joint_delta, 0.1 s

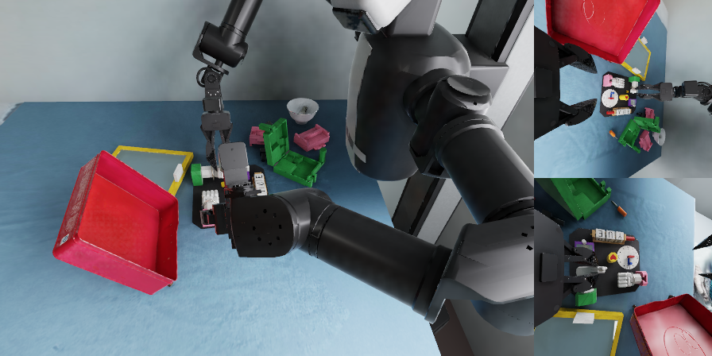R joints -130 -15 156 -100 -86 -1 31, 445 -44 71, -4 43 -90, 99 10 1, 18. L joints 81 90 77 -126 54 27 -42, 401 205 153, 23 -68 -69, -97 -24 -8, 62. Camera 315 703 724, -1 -73 -68, -100 1 0

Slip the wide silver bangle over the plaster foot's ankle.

R496529447497503609495482 L500500500500500500500501
